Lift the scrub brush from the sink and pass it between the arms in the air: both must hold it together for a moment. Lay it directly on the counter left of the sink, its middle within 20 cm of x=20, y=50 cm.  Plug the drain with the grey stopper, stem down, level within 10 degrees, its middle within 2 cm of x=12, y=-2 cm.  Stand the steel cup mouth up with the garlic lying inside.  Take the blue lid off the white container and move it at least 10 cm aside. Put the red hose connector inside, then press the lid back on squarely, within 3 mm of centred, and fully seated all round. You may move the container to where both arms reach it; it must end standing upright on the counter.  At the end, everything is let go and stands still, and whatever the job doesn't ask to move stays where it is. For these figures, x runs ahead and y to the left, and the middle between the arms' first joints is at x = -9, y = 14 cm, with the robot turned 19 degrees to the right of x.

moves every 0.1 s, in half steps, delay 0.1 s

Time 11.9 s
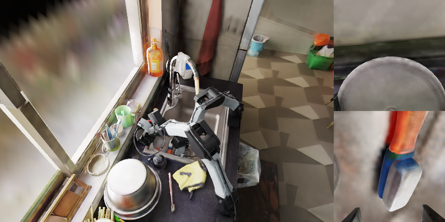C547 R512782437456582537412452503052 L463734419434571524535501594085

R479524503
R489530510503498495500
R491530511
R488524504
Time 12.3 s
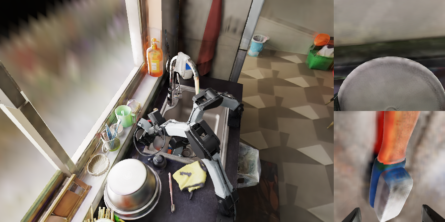C547 R511785439458582538412453503052 L463734419434571524535501594085

R486520500
R486520500
R485520502
R485520502
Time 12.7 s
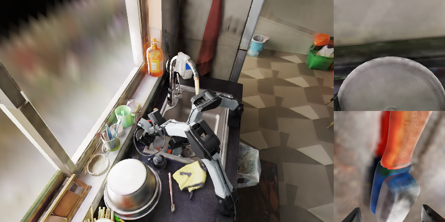C547 R510787439458582539411454502052 L463734419434571524535501594085

R485520502
R487516499
R489512498
R490508496500496500460
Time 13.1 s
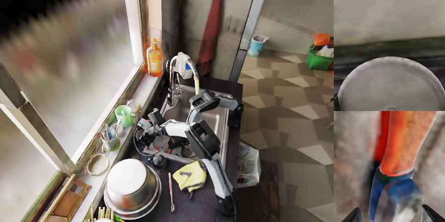C547 R509789440458582538411454502043 L463734419434571524535501594085

R493506496500498500460
R493508496498498499466
R501512498499498497473
R501512498499498497473
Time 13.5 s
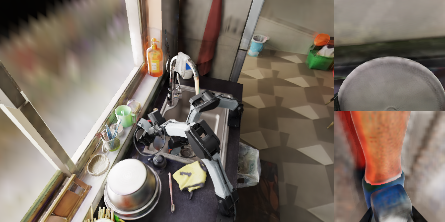C547 R507788440456581538412452502028 L463734419434571524535501594085

R504512500499498497473
R504510500
R506510499
R506510499
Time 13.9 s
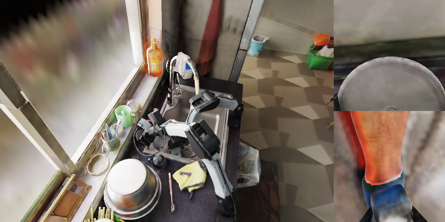C547 R507788440456581539412452501028 L463734419434571524535501594085

R506510499
R506510499
R506510499
R506510499
R506510499
R514484492 L509482496
R522458488 L520462494
R542438489493494496490 L545456496495504492490
R553416491489488498490 L572452498494508487490
R533418485490488505490 L565450501495508490490
